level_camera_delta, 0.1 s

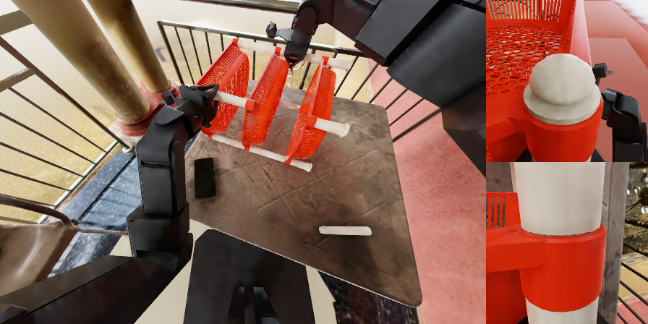R 174 280 577, 3 93 36, 35 -34 87, 21. L -78 254 374, 49 4 87, 2 -100 3, 24. Base. Camera 511, 0 87 50, 100 1 0

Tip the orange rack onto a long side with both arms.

R500514501499500500479 L500512501499500500476 B500500500
